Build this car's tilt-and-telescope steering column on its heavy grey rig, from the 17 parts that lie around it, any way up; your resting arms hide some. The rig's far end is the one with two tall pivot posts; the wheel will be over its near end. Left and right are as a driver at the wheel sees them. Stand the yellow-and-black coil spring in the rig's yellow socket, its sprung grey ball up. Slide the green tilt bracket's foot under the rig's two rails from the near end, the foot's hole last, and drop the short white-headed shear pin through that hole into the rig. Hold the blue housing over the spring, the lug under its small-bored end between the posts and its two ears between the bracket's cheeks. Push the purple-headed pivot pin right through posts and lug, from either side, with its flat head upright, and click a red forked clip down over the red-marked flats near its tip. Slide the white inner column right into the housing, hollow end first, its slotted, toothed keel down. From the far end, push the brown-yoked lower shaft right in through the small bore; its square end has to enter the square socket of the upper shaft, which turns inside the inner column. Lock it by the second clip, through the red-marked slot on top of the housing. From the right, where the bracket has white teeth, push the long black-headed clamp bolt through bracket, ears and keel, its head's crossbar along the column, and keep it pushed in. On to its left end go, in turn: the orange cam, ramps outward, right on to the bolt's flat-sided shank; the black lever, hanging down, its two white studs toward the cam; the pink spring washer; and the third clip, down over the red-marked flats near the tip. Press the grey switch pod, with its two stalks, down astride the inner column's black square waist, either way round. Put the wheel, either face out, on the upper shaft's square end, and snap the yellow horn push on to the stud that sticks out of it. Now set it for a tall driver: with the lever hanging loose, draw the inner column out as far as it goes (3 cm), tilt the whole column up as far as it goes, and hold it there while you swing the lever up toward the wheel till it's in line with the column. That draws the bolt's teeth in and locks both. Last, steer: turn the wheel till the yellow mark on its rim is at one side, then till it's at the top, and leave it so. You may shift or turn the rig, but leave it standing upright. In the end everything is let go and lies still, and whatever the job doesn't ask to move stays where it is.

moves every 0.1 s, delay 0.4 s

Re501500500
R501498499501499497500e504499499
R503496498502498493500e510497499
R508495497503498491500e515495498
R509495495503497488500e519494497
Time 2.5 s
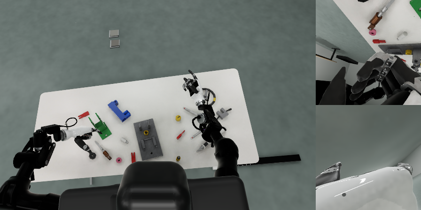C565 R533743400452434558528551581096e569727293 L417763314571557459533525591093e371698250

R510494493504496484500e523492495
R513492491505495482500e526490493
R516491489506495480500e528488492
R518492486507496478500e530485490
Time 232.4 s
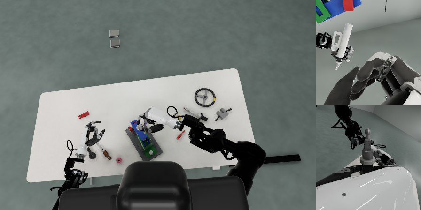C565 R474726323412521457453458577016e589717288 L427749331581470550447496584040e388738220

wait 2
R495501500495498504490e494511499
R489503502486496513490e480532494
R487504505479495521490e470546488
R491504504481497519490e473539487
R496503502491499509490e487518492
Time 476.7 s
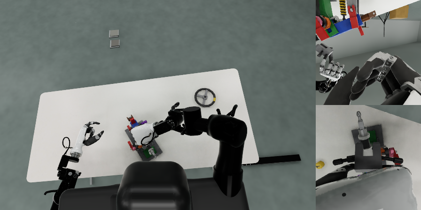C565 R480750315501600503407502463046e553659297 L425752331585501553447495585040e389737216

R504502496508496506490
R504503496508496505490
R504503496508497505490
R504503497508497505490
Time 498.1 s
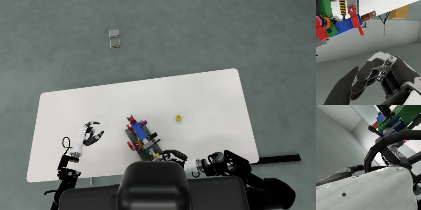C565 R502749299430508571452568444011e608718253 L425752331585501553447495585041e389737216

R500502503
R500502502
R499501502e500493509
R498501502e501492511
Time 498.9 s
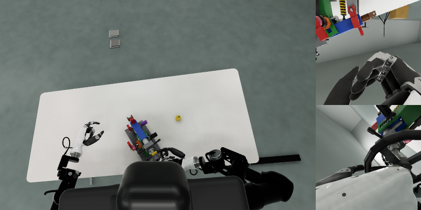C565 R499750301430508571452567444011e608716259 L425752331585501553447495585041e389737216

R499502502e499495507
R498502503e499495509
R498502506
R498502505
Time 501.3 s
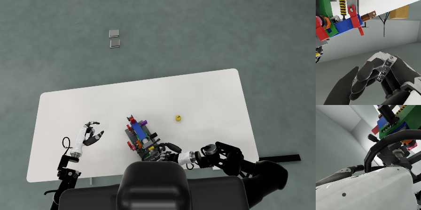C565 R496752308430508571452568445011e605715268 L425752331585501553447495585041e389737216

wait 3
R500500501
R499501502
R499501502
R499500502
hold
hold
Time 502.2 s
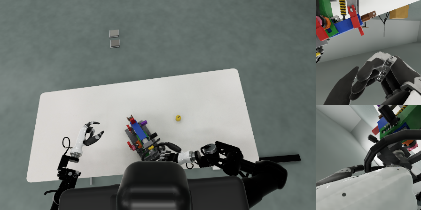C565 R496752308430508571452568445011e605715269 L425752331585501553447495585041e389737216

R500500500
hold
hold
hold
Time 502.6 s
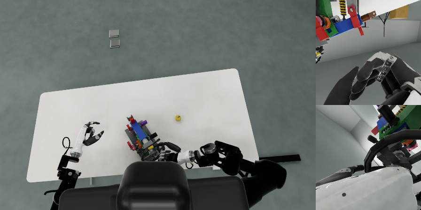C565 R495752308430508571452568444011e604715269 L425752331585501553447495585042e389737216

R500500501500500500528
R500500501500500500528
R500500500500500500517
R500500500500500500505
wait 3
R507491495
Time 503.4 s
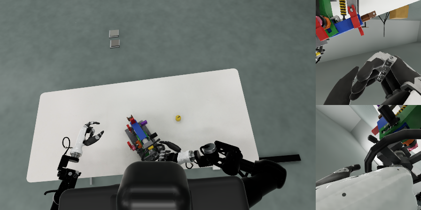C565 R495752308430508571452568444030e605715269 L425752331585501553447495585042e389737216

R514481491
R517472490500500500526
R516465491500500499526
R509460495500500499513
R504457499
R501474501
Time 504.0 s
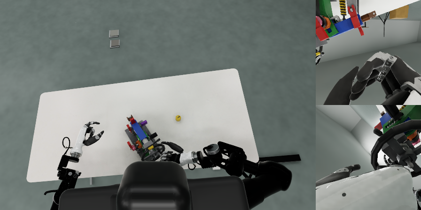C565 R499745306430508571451567444043e608709266 L425752331585501553447495585042e389737216

R501493501
hold
hold
R501501506499502501500e499503501
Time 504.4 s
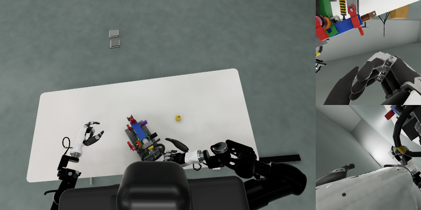C565 R501730304430508571452567444053e611699264 L425752331585501553447495585042e389737216

R501503521496508504500e497512503
R502507540491516508500e494526505
R506515556486522511500e490539504
R513527566481528513500e485549501
R521543567475533514500e480554496
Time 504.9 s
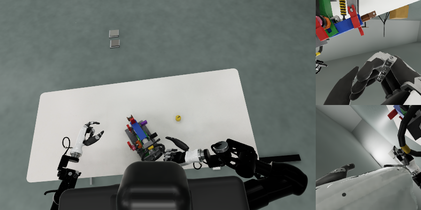C565 R502730308433508574447565445053e610702264 L425752331585501553447495585042e389737216

R529561558470535515500e475556489
R533578543466535514500e471554483
R533591523463532513500e468549478
R527592503463528512500e468542476
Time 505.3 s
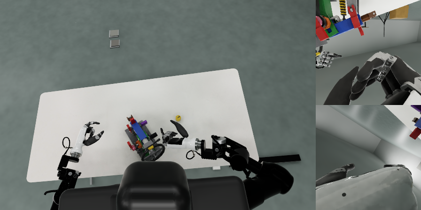C565 R508741335465521591418540459053e604718264 L425752331585501553447495585042e389737216

R519584488467524511500e470533477
R510565481474518509500e476523480
R504541483483510505500e485513487
R500515492494504502500e494505495
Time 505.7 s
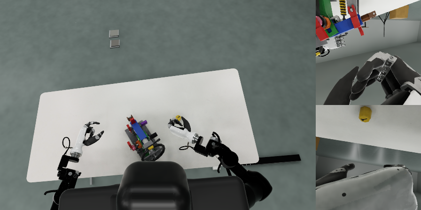C565 R523776347500563577401509492053e594737257 L425752331585501553447495585042e389737216

R500503498
hold
hold
hold
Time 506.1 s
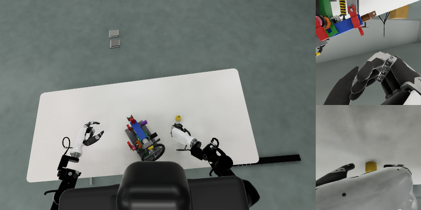C565 R526794341505581559400501508053e586744252 L425752331585501553447495585042e389737216

R499503514
R498505529
R496503537
R495503537e475506525
R496501526e478506515
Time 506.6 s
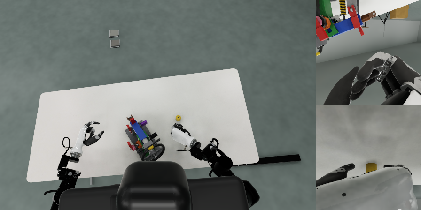C565 R526795343506581558400501508053e585745254 L425752331585501553447495585042e389737216

R496505517
R498511516
R499511514
R498509510
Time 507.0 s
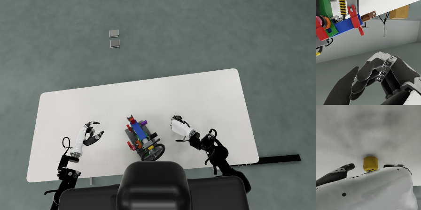C565 R525797356505581559400501508053e579746263 L425752331585501553447495585042e389737216

R499505505500499501480
R499502502500499501480
R499500501500500500460
R499499501500500500466
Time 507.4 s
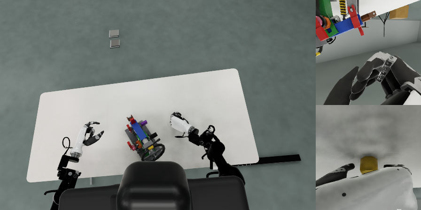C565 R525802361505581559400501508053e575746267 L425752331585501553447495585042e389737216

R499499500500500500475
R499499500500500500475
R499499500500500500475
hold
